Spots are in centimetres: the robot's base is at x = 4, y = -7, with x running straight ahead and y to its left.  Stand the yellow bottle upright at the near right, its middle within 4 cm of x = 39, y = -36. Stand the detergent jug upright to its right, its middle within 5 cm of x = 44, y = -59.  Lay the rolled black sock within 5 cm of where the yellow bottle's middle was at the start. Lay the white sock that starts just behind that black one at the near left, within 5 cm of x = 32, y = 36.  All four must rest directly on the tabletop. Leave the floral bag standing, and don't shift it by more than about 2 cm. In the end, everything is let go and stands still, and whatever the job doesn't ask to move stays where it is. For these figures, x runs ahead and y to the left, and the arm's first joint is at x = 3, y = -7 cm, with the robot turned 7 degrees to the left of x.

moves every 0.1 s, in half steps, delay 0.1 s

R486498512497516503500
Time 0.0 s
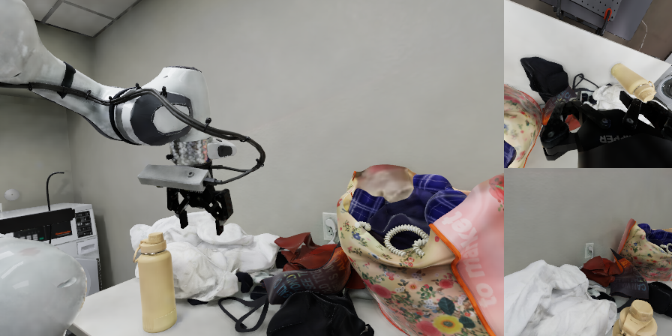C500 R469537407496595532408484536089e400462289

R474496525496530504500
R460496536492544506500
R454494545490550507500
R456494549490554507500
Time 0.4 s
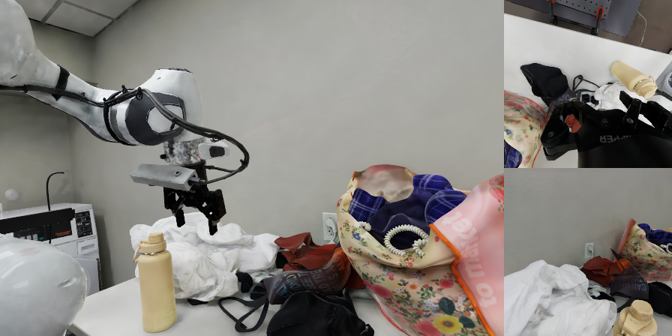C500 R465537409498595530412484545089e399461289

R462490549492556509500
R463490550492556509500
R463488550492556509500
R460488550490556510500
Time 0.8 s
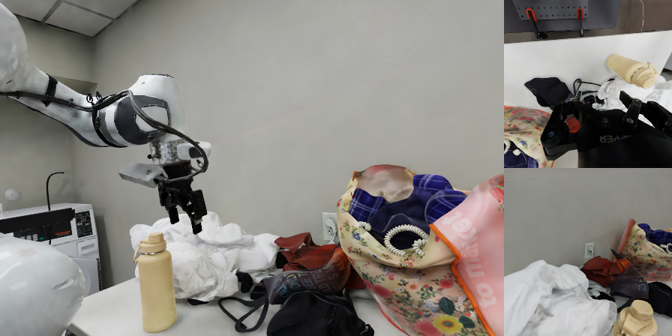C500 R457537416503597526430483569089e396460295

R459488549490556510500
R456490546489556512500
R454488545488556513500
R453488546488556513500
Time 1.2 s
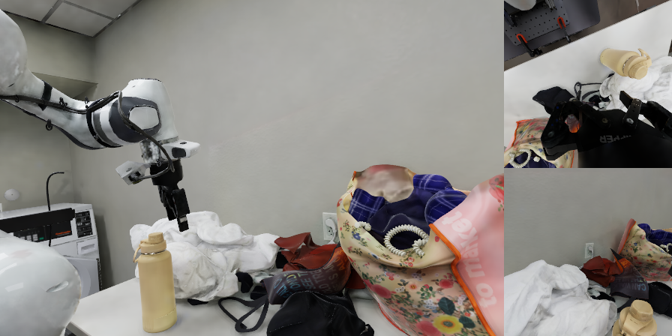C500 R451536422506597522452484586089e394457301

R453488546488556513500
R453488549488556513500
R452490548488556513500
R450488549488556513500
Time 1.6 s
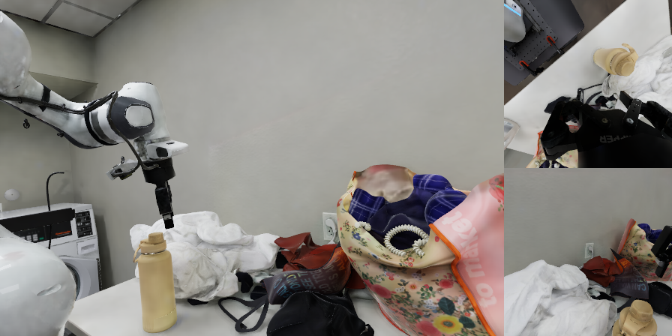C500 R444535428507599516477486596089e393455308

R450488549488556513500
R450488549488558513500
R450488549488556513500
R463490536489542512500
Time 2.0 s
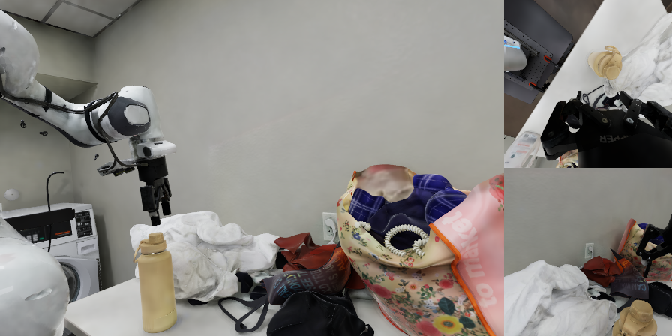C500 R437534434507599510501490599089e393453315

R464490535490538513500
R468490530492536512500
R468490530492534512500
R472490523493526510500
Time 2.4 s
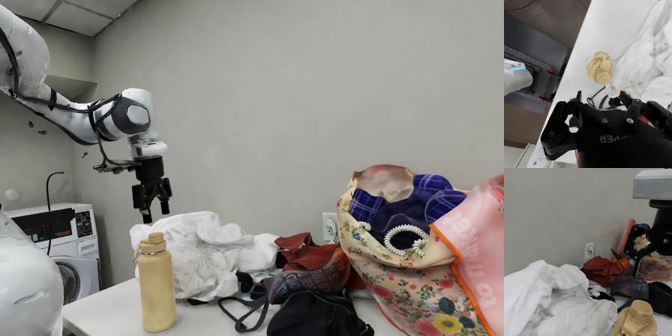C500 R432534439505600505523494597089e395452321

R475490520493522507500
R478490518493522507500
R479490516493522507500
R479492516493520507500
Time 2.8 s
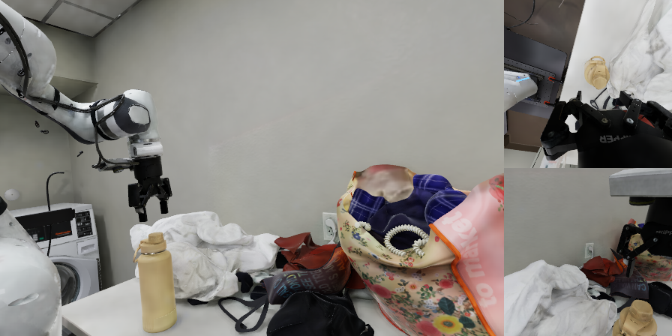C500 R429534442503600503533496594089e397451325

R479492516493520507500
R481492515494518506500
R485492510494514506500
R489492506496510504500
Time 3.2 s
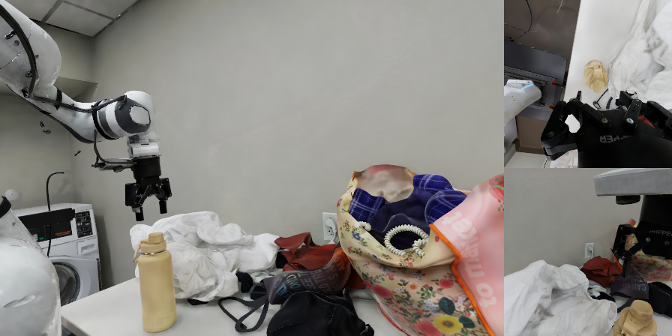C500 R427533444502600502540497592089e398450327

R492492503496506504500
R494492500496504504500
R494492500496504504500
R494492500497504503500
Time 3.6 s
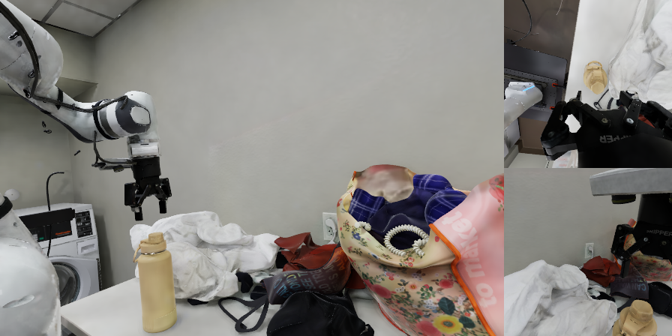C500 R426533444501600501542498591089e398450328

R494492503
R494494503
R496498502
hold
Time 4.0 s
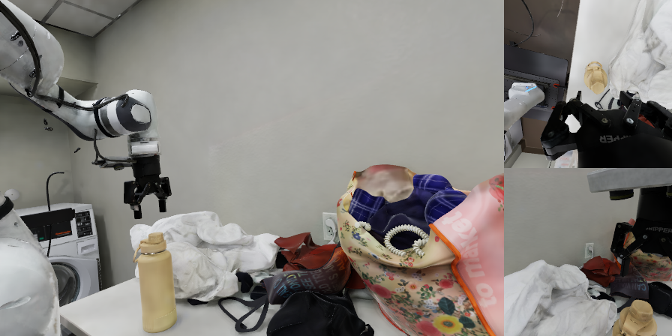C500 R426532445500600500543500590089e398450329

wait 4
R500522500
R500544503
R500568503
R503582506
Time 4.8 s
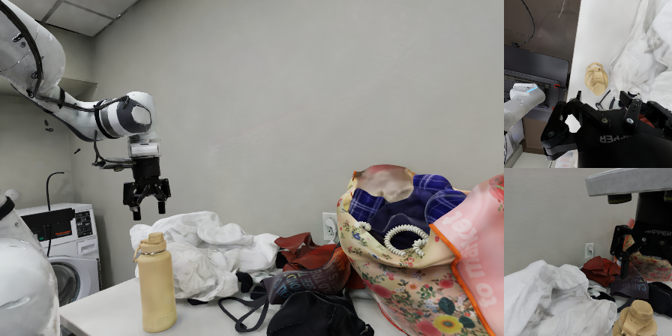C500 R425534445499600499543501590089e399450330

R504584504
R506580503
R507570501
R507562501
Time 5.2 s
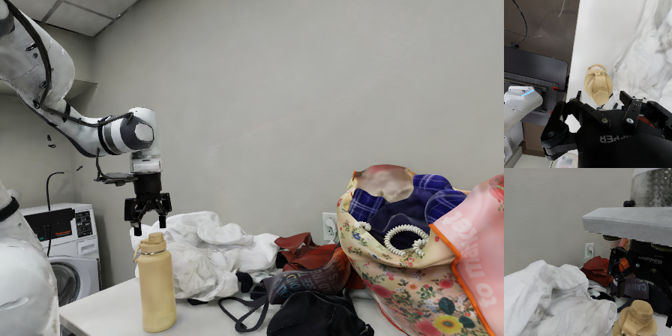C500 R425545445498600499544502590089e401449332

R507550501
R509542503
R509534503
R510526501
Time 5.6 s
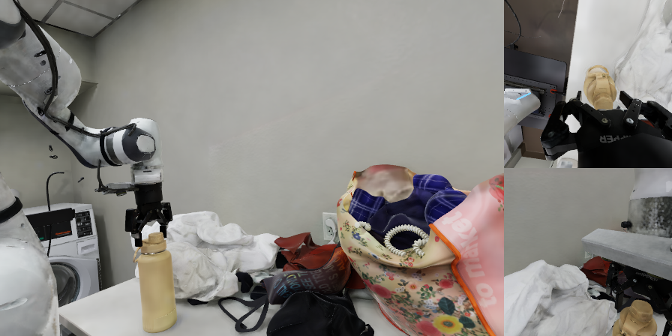C500 R424551445497600499544502590089e403449334

R510520501503498494460
R510514501503498494460
R510512501503498494460
R511510500503498494460
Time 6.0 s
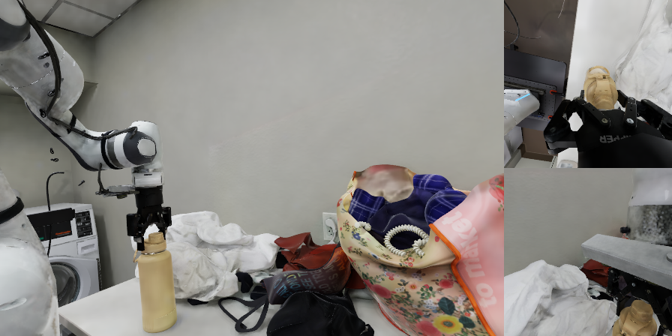C500 R424553445497600499544502590074e404449335

R510510498503498494460
R510510498503498494460
R510510498503498494460
R510510498503498494490
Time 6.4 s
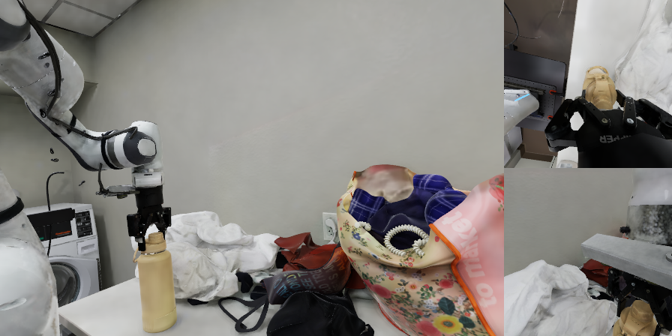C500 R424553445497600499544502590071e403449335

R510510498503498494490
R510510498503498494490
R510510498503498494490
R508500497503498494490
R508488497503500494490
R508468497503500494490
R508446497
R508446497
R508450497
R506456497
R503462497
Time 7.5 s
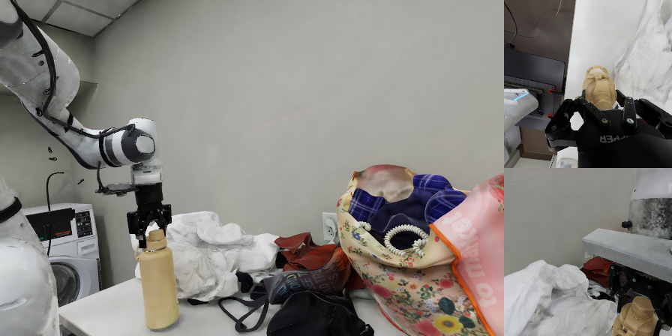C500 R425551446499600501544500590071e402449334

R503464497
R503466497
R501468499
R500478500
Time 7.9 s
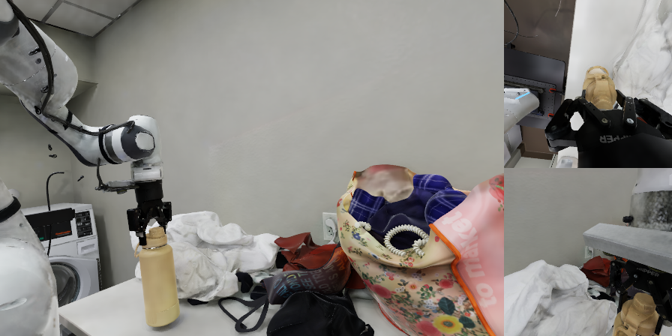C500 R426549445499600500545500589071e401449333

R499488499
hold
R501504499
R501506499
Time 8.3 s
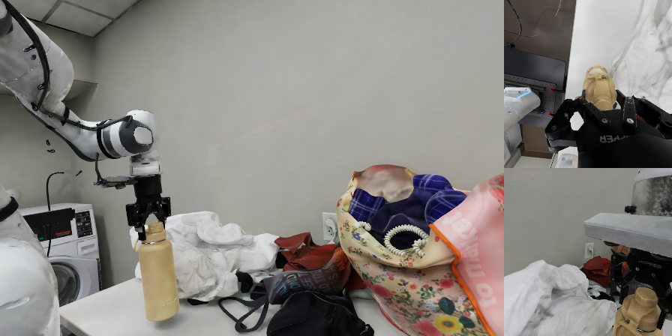C500 R425546445500600501544499590071e401450332

R503506500
R500506500
R500506500
R500506500
R500506500
R500504500
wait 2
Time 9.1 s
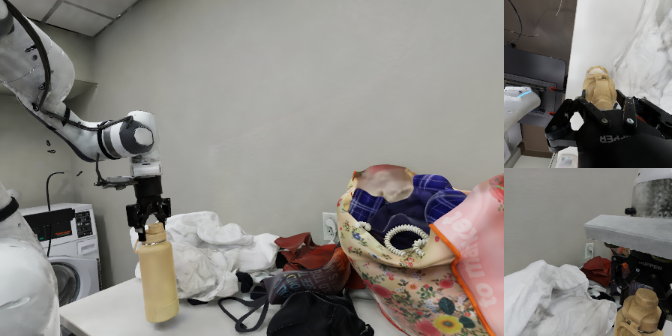C500 R425547445500600500544500590071e401450332

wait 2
R515500490500494500490
R528500477500490500490
R546500458500484500490
R558498442501480499490
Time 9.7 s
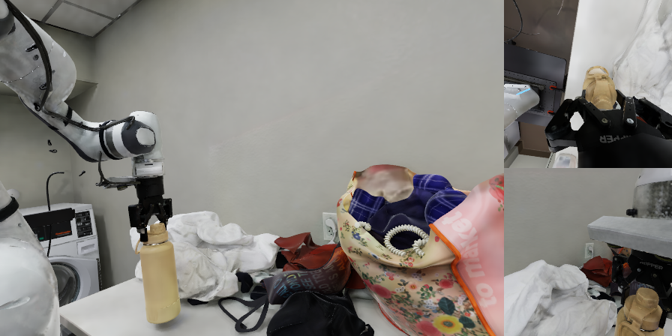C500 R428547444499600500541501591071e401449331

R563494431501478499490
R563492425501476499490
R560490422501476499490
R559490421501476499490
